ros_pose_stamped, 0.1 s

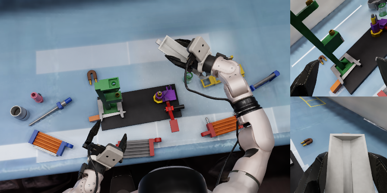R 438 -80 196, 60 75 -28, 79 -61 5, 50. L 225 120 143, 87 -35 -35, -48 -77 -42, 79. Camera 86 37 952, 28 -3 -96, -10 -100 0
right_pose: {position: {x: 0.4375, y: -0.0803, z: 0.1956}, orientation: {x: -0.710, y: -0.367, z: -0.548, w: 0.247}}
right_gripper: {position: 0.0499}
left_pose: {position: {x: 0.2249, y: 0.1196, z: 0.1430}, orientation: {x: -0.747, y: 0.340, z: -0.571, w: 0.023}}
left_gripper: {position: 0.0792}

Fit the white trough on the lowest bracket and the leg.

right_pose: {position: {x: 0.4229, y: -0.0519, z: 0.1922}, orientation: {x: -0.688, y: -0.428, z: -0.519, w: 0.271}}
right_gripper: {position: 0.0073}
left_pose: {position: {x: 0.2245, y: 0.1195, z: 0.1426}, orientation: {x: -0.748, y: 0.339, z: -0.570, w: 0.021}}
left_gripper: {position: 0.0799}
